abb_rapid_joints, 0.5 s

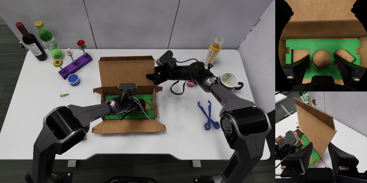R joints 14 114 -77 65 39 -82, 444 -71 150, 37 70 -61, 78 -59 -20, 47. L joints -47 122 -77 24 38 -67, 340 28 16, 32 1 -95, 4 -100 0, 82. Camera -7 -13 853, 45 1 -89, 2 -100 0
T_ROB_R: MoveAbsJ [14.0,113.9,-76.6,65.4,39.2,-81.8], vmax, fine, tool0;
T_ROB_R: g_MoveTo 47.3;
T_ROB_L: MoveAbsJ [-47.4,121.8,-76.6,24.2,38.3,-66.7], vmax, fine, tool0;
T_ROB_L: g_MoveTo 82.5;

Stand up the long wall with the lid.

T_ROB_R: MoveAbsJ [12.6,114.9,-79.4,65.2,42.0,-81.5], vmax, fine, tool0;
T_ROB_R: g_MoveTo 48.0;
T_ROB_L: MoveAbsJ [-47.1,123.4,-74.3,24.0,38.7,-67.0], vmax, fine, tool0;
T_ROB_L: g_MoveTo 76.4;
